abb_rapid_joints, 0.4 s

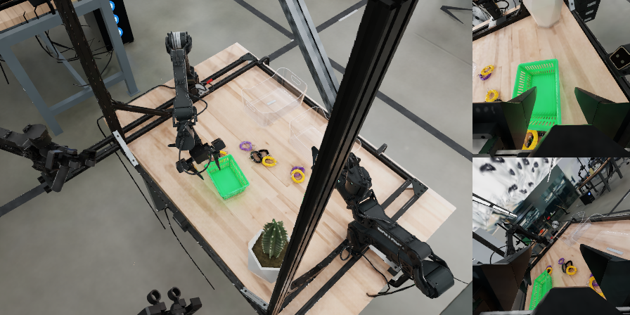R joints -10 27 5 21 7 44, 67 -199 228, 29 96 0, 68 -21 -70, 80. L joints -34 109 68 -14 -23 -10, -211 48 97, 2 -66 -75, -95 23 -22, 63. Camera -596 -547 1223, 37 43 -83, 76 -65 0
T_ROB_R: MoveAbsJ [-9.6,27.4,5.4,20.6,6.6,43.9], vmax, fine, tool0;
T_ROB_R: g_MoveTo 80.4;
T_ROB_L: MoveAbsJ [-34.1,109.4,68.5,-14.1,-22.8,-10.1], vmax, fine, tool0;
T_ROB_L: g_MoveTo 63.1;

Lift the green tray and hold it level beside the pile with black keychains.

T_ROB_R: MoveAbsJ [-9.3,33.6,14.2,13.6,5.3,39.5], vmax, fine, tool0;
T_ROB_L: MoveAbsJ [-34.6,109.1,66.6,-12.8,-22.8,-10.8], vmax, fine, tool0;
T_ROB_L: g_MoveTo 54.6;
